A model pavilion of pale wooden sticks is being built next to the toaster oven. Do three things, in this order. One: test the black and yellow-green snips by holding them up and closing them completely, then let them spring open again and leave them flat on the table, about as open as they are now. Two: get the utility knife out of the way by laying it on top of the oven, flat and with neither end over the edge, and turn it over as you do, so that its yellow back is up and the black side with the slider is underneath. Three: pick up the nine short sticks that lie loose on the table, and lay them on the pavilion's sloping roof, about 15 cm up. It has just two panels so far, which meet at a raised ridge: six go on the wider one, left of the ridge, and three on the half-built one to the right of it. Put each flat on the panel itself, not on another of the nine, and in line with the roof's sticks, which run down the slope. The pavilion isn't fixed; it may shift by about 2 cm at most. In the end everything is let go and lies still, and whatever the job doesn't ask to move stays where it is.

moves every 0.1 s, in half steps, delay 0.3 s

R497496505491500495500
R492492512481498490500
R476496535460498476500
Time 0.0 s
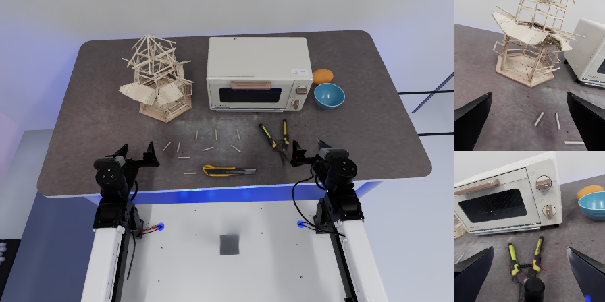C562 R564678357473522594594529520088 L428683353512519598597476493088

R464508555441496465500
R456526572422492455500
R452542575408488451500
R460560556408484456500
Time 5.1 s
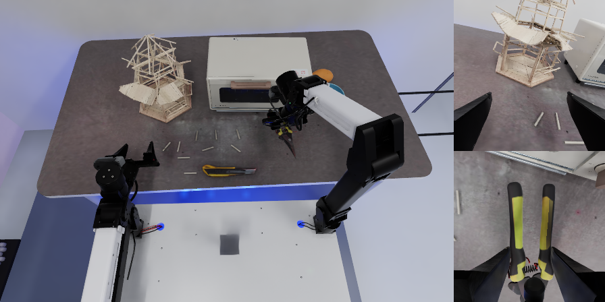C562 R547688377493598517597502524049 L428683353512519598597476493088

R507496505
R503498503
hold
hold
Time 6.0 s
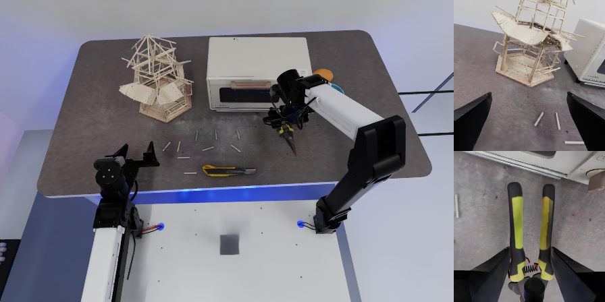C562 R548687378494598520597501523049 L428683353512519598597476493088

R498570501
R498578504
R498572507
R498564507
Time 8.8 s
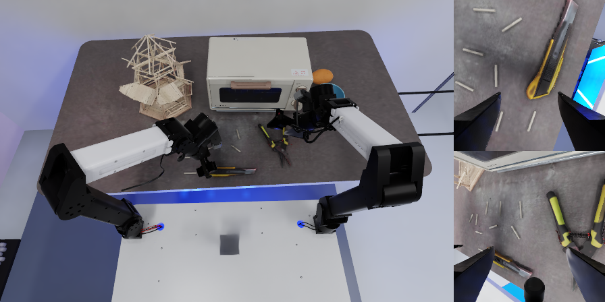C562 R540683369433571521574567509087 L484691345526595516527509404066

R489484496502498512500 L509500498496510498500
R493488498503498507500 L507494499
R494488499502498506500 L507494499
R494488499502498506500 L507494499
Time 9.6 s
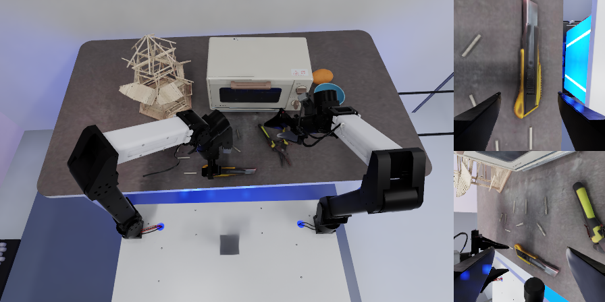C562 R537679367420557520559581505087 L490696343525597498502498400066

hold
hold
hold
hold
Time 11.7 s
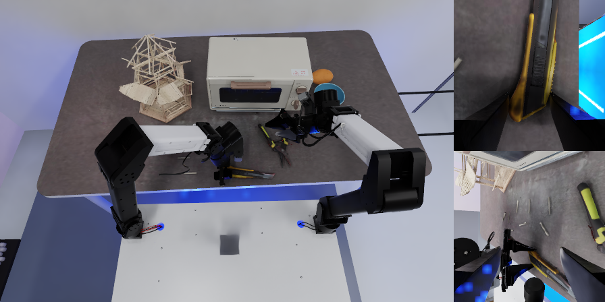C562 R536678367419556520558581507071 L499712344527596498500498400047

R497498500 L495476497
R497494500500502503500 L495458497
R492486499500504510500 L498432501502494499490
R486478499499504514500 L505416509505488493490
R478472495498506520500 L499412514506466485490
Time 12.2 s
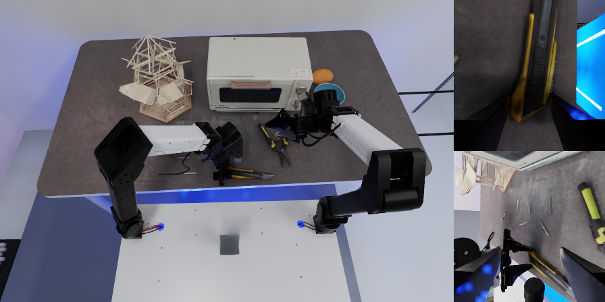C562 R536678367419555520558581507071 L498710343525597496500496400047

R474470493496506524500 L495414519508446475490
R471468496497506525500 L494416528506422459490
R469468497497506525500 L493418536506406447490
R468468495497506525500 L495416545500398433490
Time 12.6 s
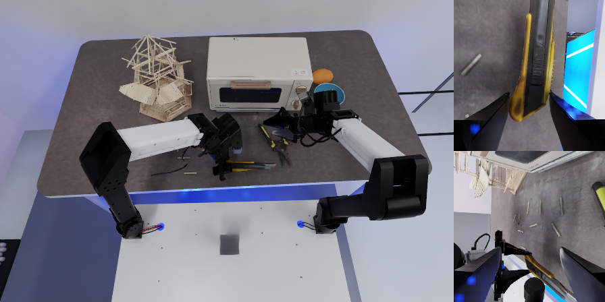C562 R533674366415548522550586506071 L498697343531595501512498401046

R465468495496506527500 L497414554497398423490
R462474485490502529500 L497404579497394410490
R465468495494506528500 L493408570490406405490
R466466496497506528500 L489414566482420399490
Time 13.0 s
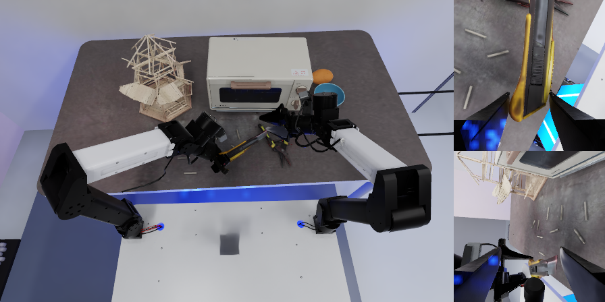C562 R527668365409534525536593506071 L495686345552583522559484421046

R465468498496506527500 L489412568480428393490
R466470499497506525500 L487414570478440387490
R467472501497508525500 L486414568480448383490
R470478504498508523500 L486420563483462393490
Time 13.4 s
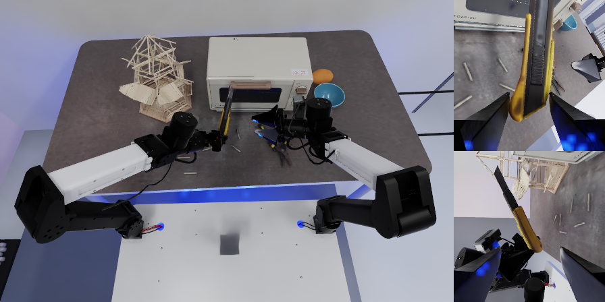C562 R520664362405519524520598501071 L494675356568552552572440466046

R474480506498506523500 L489426556486472403481
R482488507497504515500 L494440541493484428481
R491494508499504511500 L500454526498490450481
R496498508499504506500 L499464511504494473490
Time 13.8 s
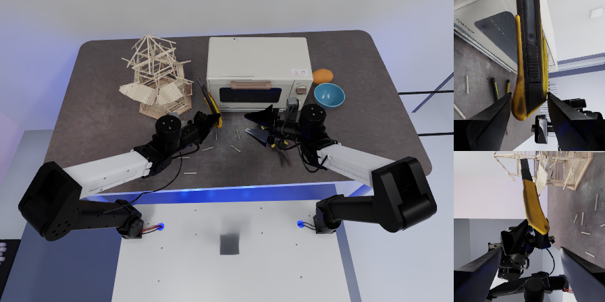C562 R513660361403506525506600500071 L494666367571517568526404497042

R499500506 L497474505504496486490
R501500504 L495478504505496493490
R501502504 L495482504506496495490
R501502504 L495482504507496497490
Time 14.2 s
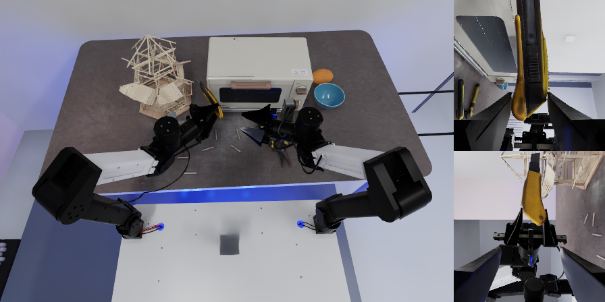C562 R511658361403500525500600500071 L494661371570502571501400502042

R501502504 L493482503507496497490
R503502503 L494486502
L497490503
L498494501
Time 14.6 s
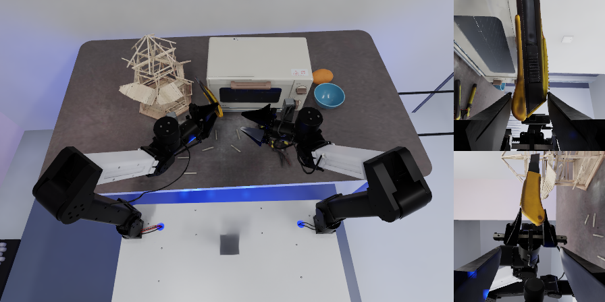C562 R511658362403500526500600500071 L494660371570500571499400502042

hold
hold
hold
hold
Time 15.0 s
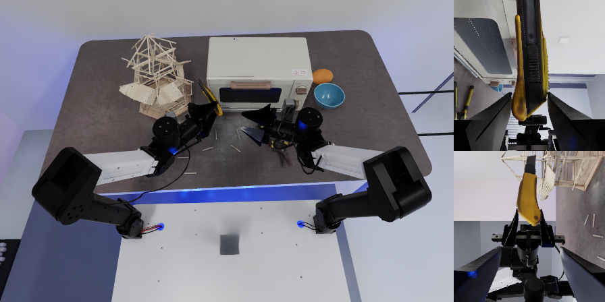C562 R511659362404500527500600499071 L494659371569499572498400500042

R500498503 L505500493
R502496506499500498500 L509500485
R497494515496500498500 L521500465
R492492519495500497500 L529502450
R476494525495498497500 L533504442
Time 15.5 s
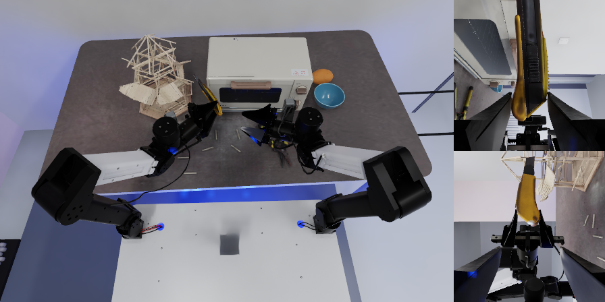C562 R511658362404500527500600499071 L494659371569498572498400499042

R463496527495498497500 L531508444
R449500526496500495484 L523508458
R441502522499500498484 L513508474
R443504518499500498490 L504508489
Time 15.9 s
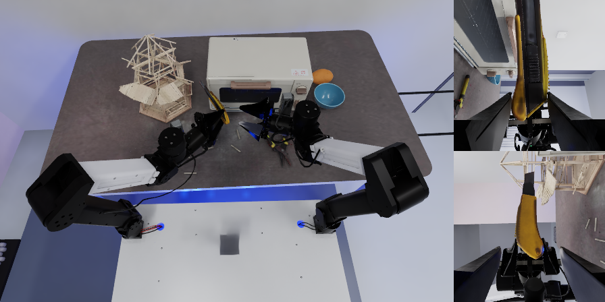C562 R509657366404502527501600496071 L500658361570497572497400498042

R450502518 L502508496
R466498512 L500510500
R478500508 L502508499
R488498504503502500465 L502508499
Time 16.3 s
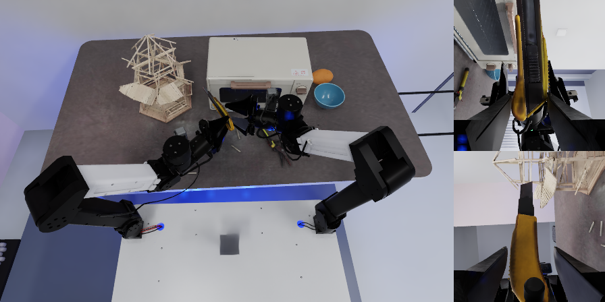C562 R498658370404504526502600494056 L503658357569497572497400498042

R494498502503500500465 L502508499
R497500500500500500477 L502506499
R497502500500500500482
R497502500500500500482
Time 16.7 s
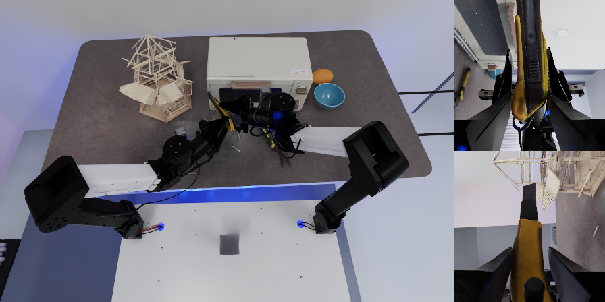C562 R495657372404503527502600495041 L503658357569498573498400499042

R497502500500500500482
hold
hold
hold
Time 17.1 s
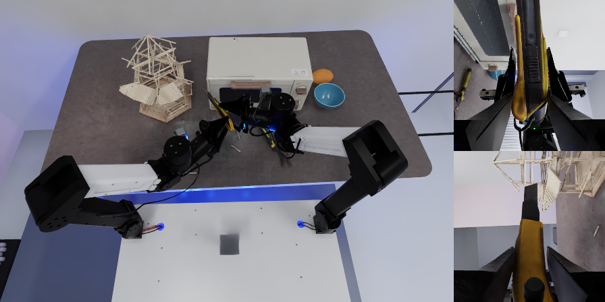C562 R495657372404503527502600495039 L502659357569498573498400499042

hold
L499500498498500501524
L499500498498502501524
L500502500500500500518
hold
L497500503
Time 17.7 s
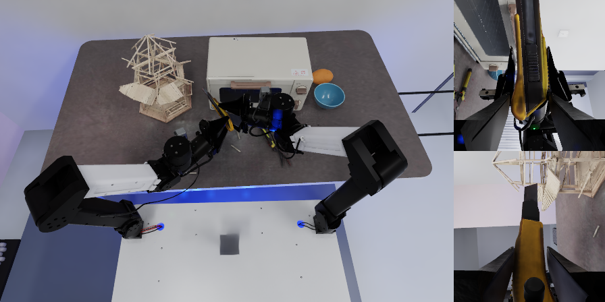C562 R494658372404503528502600495039 L502659357569498573499400499054

hold
hold
L495502497
L491502492
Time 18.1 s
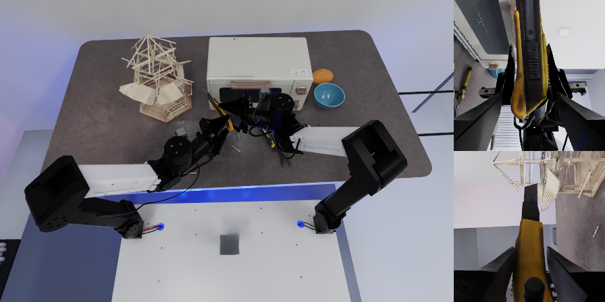C562 R494658372404503528502600495039 L503659356569498572498400499064

L479502481500500503500
L470502470499502506500
R504490502505500493490 L457506460505504525500
R509478505511500488490 L451512455510508544500
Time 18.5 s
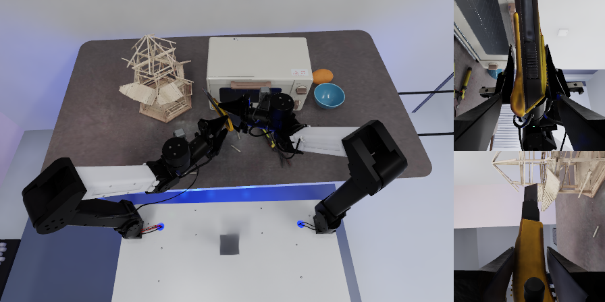C562 R494658372404503528502600495039 L501659355569498572498400499064

R525468531525500477490 L443524459515518573500
R541466557536500465490 L439538462520526595500
R556472586551498451490 L435546468526542608500
R565478599557494441490 L435550470527554612500
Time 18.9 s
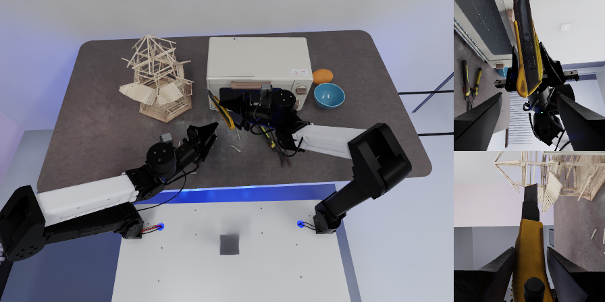C562 R496655373404507528507600500039 L492658348571505570514401493064

R570488608560488434490 L433552472529568608500
R571496607559484429490 L435548473528578604500
R571500607557478431490 L434550476526590595500
R573502609556472429490 L436548478522598588500
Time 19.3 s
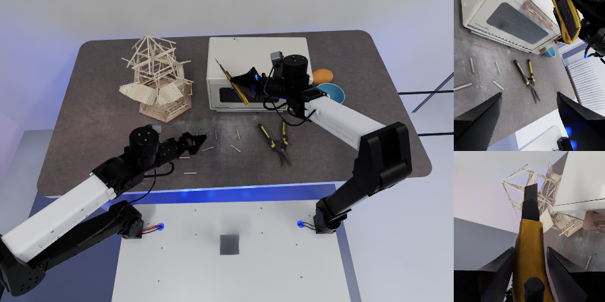C562 R506645391409524533535588531039 L478664345571542557566431469064

R575514609551470430490 L440548479518604576500
R574522604547466428490 L444548481514610568500
R556554573536466437490 L456546484507602553500
R538582541527468445490 L464542488504590543500
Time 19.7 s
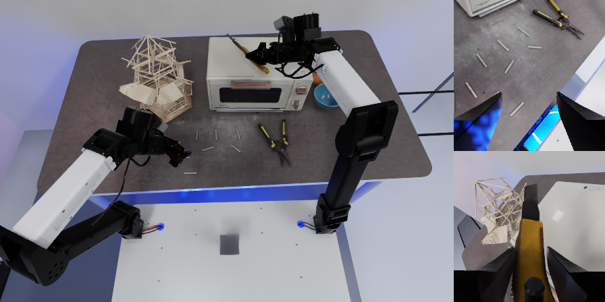C562 R519641415420547537558549565039 L464673343558576529565479426064

R517578515518476462490 L480528491501564527500
R505560503513482474490 L489518493500542516500
R497534500507490489490 L498506494499522506500
R496516501505496496490 L502500496498508501500
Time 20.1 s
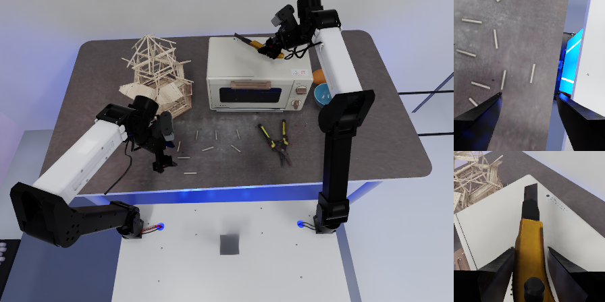C562 R528650428434566536555510583039 L456681343538592503516496401064

R497506500 L503496497
R497504500 L503496497
R496502498 L503496497
R496502498 L502496496
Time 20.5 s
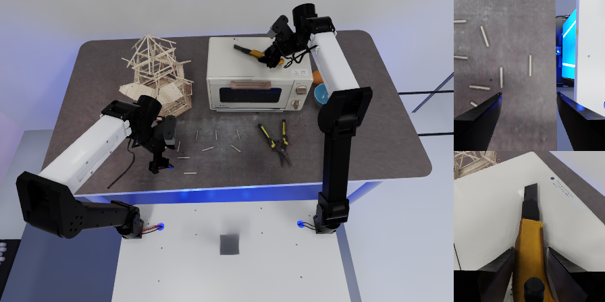C562 R529657429438570535551502586039 L455683343534594498502497400064

R497502497 L502496496
R497502497
R496502495
R497502497
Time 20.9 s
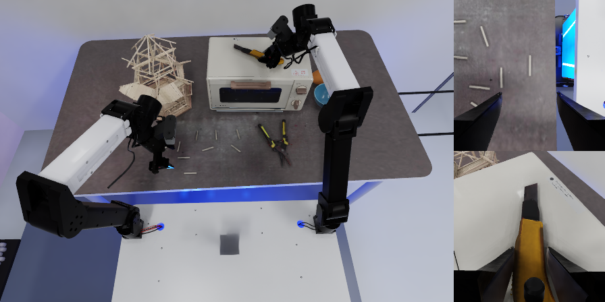C562 R529657429438569536551501586039 L455683342533594498502497400064

R497502497
hold
hold
hold
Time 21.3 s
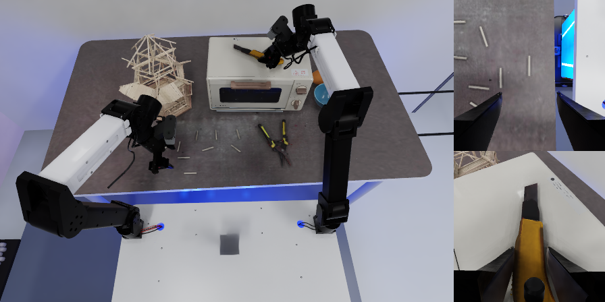C562 R529657429437569536550500586039 L455682342534594498502497400064

R499500498498500501518
R499500498498500501518
R499500498498500501514
hold
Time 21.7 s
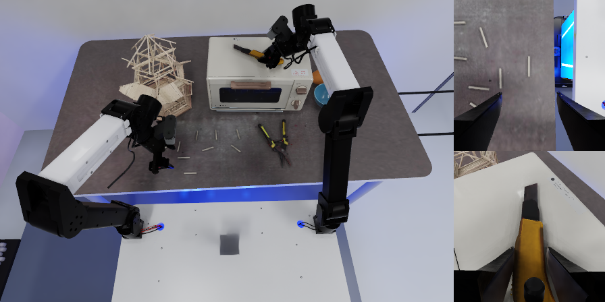C562 R529657429437569536550501586040 L455682342534594497502497400064

hold
hold
hold
R507488497
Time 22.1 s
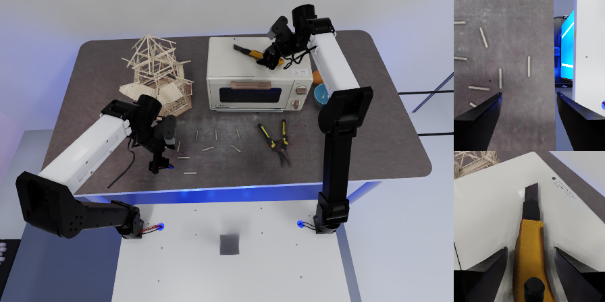C562 R528657428437569535550502586055 L455682342534594497502497400064

R512476493
R538464464500506500500
R558460438502510499500
R578474403506532498500 L501496502
R585500382510552497500 L501492502
R590522376517578499500 L513506500
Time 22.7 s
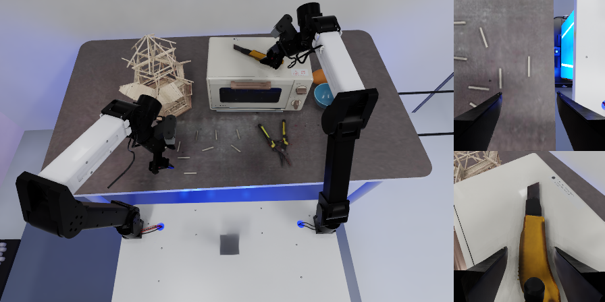C562 R532653424438570535552503585055 L455682342534594497502497400064

R594528380524594504500 L523522500
R593532383530598509500 L527544501500500500460
R594532380534596514500 L527556504500500500460
R594538380531578513500 L521562504501500502467
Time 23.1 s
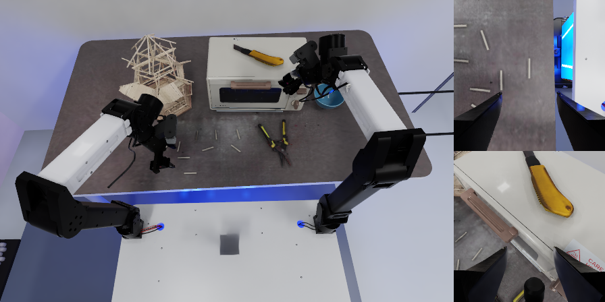C562 R548655398456569557578499562055 L457682342534594498501497400064

R594542380529560513500 L517564505503498500486
R578546396518536509500 L508560507501498502495
R565550409508518504500 L503552507
R539544440502506499500 L499536506
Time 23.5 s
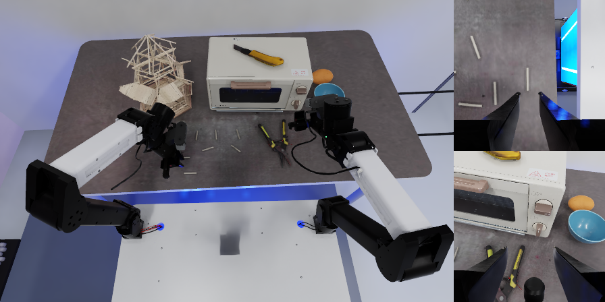C562 R565664372488555583599498515055 L462692342535594496501496400021

R516538466 L497526503
R506518488 L495514504
R505504496 L495510504
R503498500 L496508501
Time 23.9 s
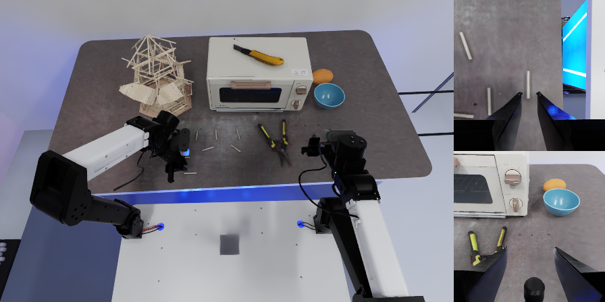C562 R575673357497550587600501503055 L463699342535594496501496400018

R504498502 L496506501
R504498502 L496506501
R504496502 L496506501
R504496502 L496506501
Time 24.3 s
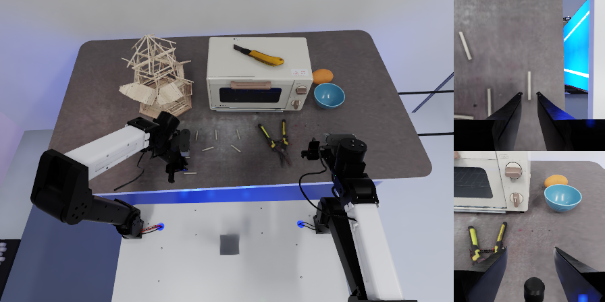C562 R575674356496550586600501503055 L463700342535593497501496400018

R503496500 L497504500
hold
hold
hold
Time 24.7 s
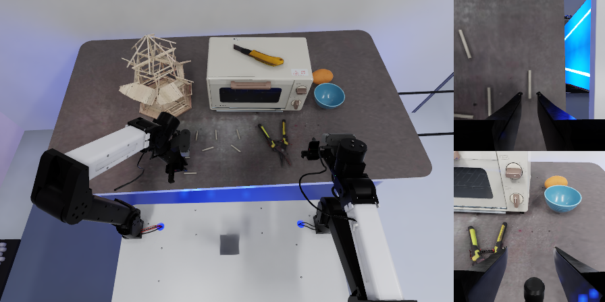C562 R575674356497549587600500504055 L463701342534594497501496400018

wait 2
L502510499
L504518499
L510536500
L517550502
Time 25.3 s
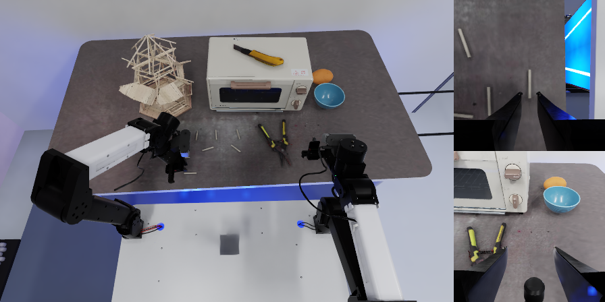C562 R576674356497549587600500503055 L463701342534594497501496400018

L517546502
L515534506
L509520505
L505512503
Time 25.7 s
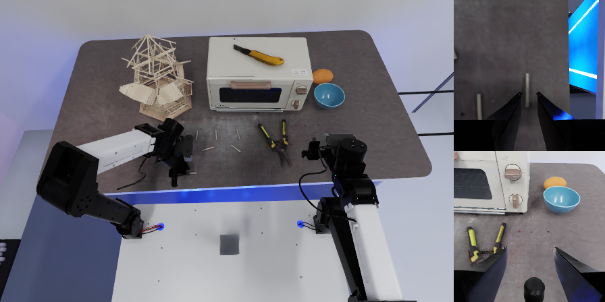C562 R576674356497549587600500503055 L464709341534594496501495400018

L500508500502500499482
L499508498501500502482
L497506493497502503493
L494506489
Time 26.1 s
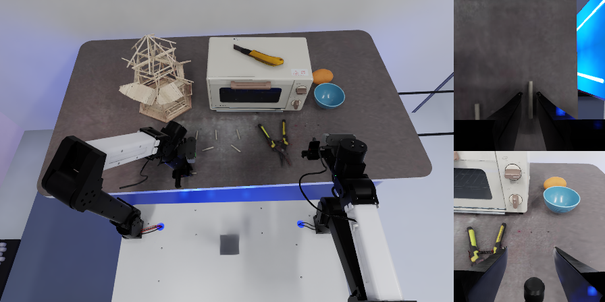C562 R576674356497549587600500503055 L466712343535594498501498400012

L496492488
L494476487495498504500
L477436498501488504497
L467400516507478502497
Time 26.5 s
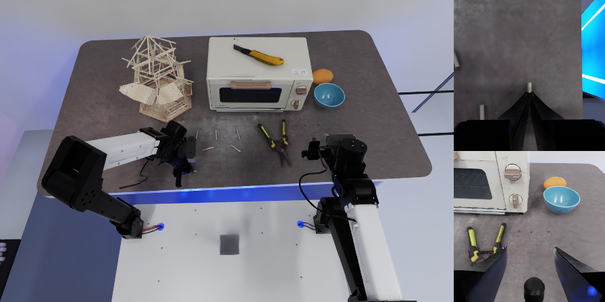C562 R576674356497549587600500503055 L466712343535593499501499400003

L436384544511460504497
L408386562512446506497
L390394584517434505497
L386402598520430502497
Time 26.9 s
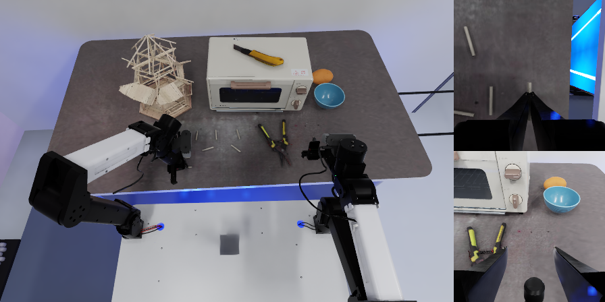C562 R576674356497549587600500503055 L461699344533594504510500401003

L386412610523428497497
L387416618526428494497
L394424627530430489497
L399428636533432486497
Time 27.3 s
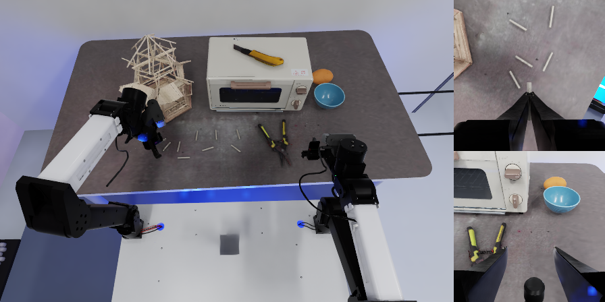C562 R576674356497549587600500503055 L441680360525593526550511414003

L421442631531440485497
L440452623531448485497
L472472590524464488497
L492486563518474491497
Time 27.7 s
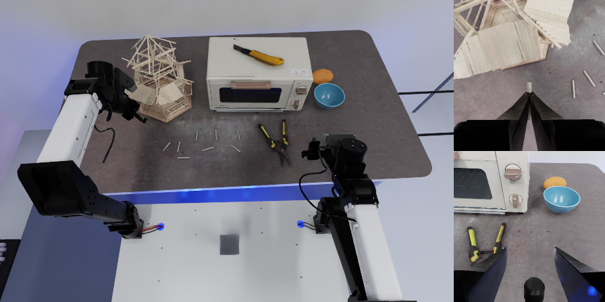C562 R576674356497549587600500503055 L422668382513586549583518446003

L496490534512486496497
L498486520509494498497
L496486511506498501497
L496488508
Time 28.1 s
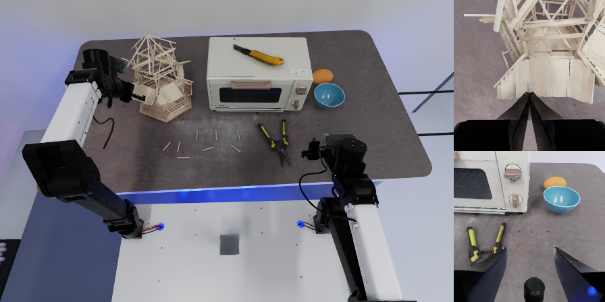C562 R576674356497549587600500503055 L417666395507580560593516467003

L496488508
L496488508
L498490507
L498494504
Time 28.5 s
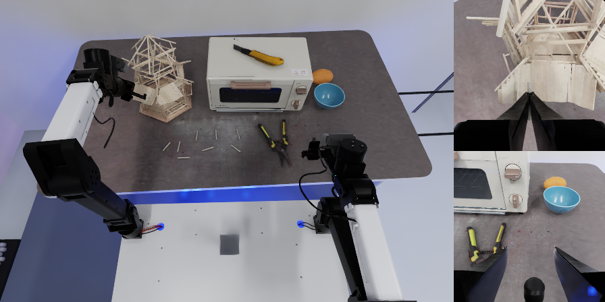C562 R576674356497549587600500503055 L417666396507579561593516468003

L498496504
hold
hold
hold
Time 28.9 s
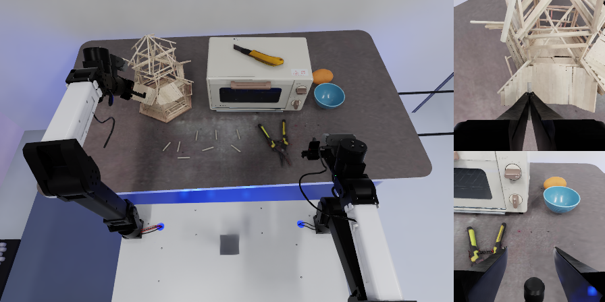C562 R576674356497549587600500503055 L417665397506578562594517469003

hold
L503504503
L503508507
L504518515498502501497
L509526521
L509530521
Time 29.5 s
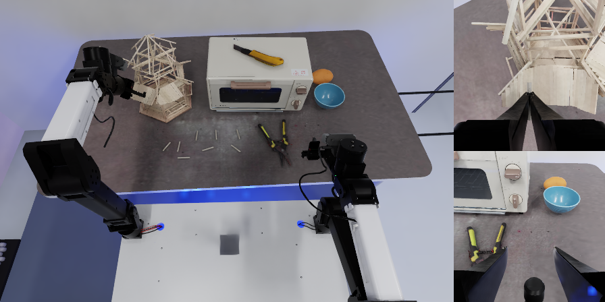C562 R576674356497549587600500503055 L417665398506578563594517469003

L509530518500504500497
L506526511
L505524503
L506512501
